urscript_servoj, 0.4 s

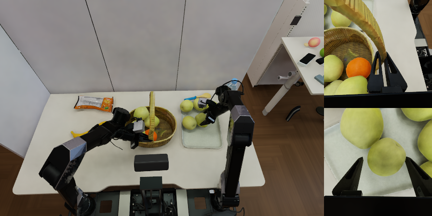R joints -5 127 -108 66 27 -67, 394 -279 65, 13 45 -89, 92 -40 -6, 81. L joints -36 102 -66 11 -46 35, 235 10 152, -2 -86 -50, -100 3 0, 8. Camera -137 -23 941, 57 -3 -82, -4 -100 1
servoj([-0.0894, 2.2127, -1.8926, 1.1555, 0.4631, -1.1775]) # right
rq_move(43) # right
servoj([-0.6364, 1.7769, -1.1534, 0.1866, -0.8087, 0.6168]) # left
rq_move(234) # left

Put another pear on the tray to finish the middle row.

servoj([0.0053, 2.1487, -1.9537, 1.1458, 0.5791, -1.2383]) # right
rq_move(40) # right
rq_move(255) # left
